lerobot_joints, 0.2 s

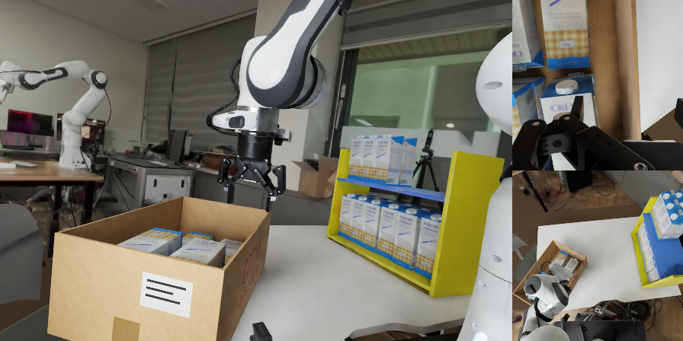R joints 13 -3 18 -150 -11 151 -106, 396 216 234, 13 -6 -99, -57 -82 -2, 87. Camera -176 382 359, 96 -29 -7, -28 -95 12
{"j1.pos": 12.6, "j2.pos": -3.4, "j3.pos": 18.1, "j4.pos": -150.1, "j5.pos": -11.0, "j6.pos": 151.1, "j7.pos": -106.0, "grip.pos": 99}

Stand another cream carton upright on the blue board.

{"j1.pos": 15.1, "j2.pos": -0.3, "j3.pos": 19.2, "j4.pos": -145.1, "j5.pos": -3.8, "j6.pos": 145.7, "j7.pos": -114.6, "grip.pos": 100}
